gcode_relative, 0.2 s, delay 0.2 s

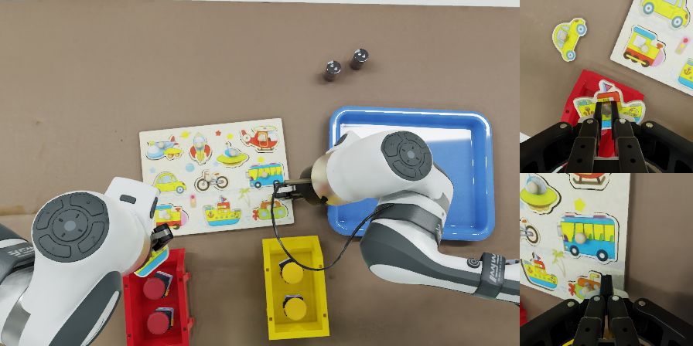R 497 -67 26, -6 41 -91, 10 -90 -42, 2. L 384 189 126, -13 6 -99, 47 -87 -12, 12. Camera 423 -11 867, 14 0 -99, 0 -100 1

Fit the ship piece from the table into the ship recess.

T1 G91 G1 X-0.3 Y0.6 Z-1.9 A0.0 B0.0 C0.0 S1.2
T2 G91 G1 X14.2 Y-24.2 Z-7.2 A0.0 B-0.1 C-6.4 S0.0
